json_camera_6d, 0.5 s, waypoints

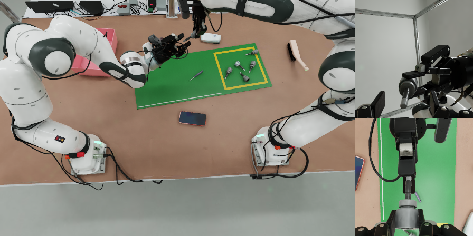R 86 -386 781, -6 32 95, -20 -93 30, 33. L 41 -368 807, 83 -33 -45, -52 -15 -84, 64. Camera 1018, 1 -31 -95
{"right": {"position": [0.086, -0.386, 0.781], "rotation": [-0.977, 0.172, -0.124, -0.202, -0.932, 0.301], "gripper": 0.033}, "left": {"position": [0.041, -0.368, 0.807], "rotation": [-0.209, -0.931, 0.301, -0.522, -0.154, -0.839], "gripper": 0.064}}

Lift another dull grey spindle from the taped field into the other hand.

{"right": {"position": [0.070, -0.378, 0.790], "rotation": [-0.978, 0.171, -0.120, -0.200, -0.932, 0.303], "gripper": 0.000}, "left": {"position": [0.041, -0.368, 0.807], "rotation": [-0.209, -0.931, 0.301, -0.522, -0.154, -0.839], "gripper": 0.064}}
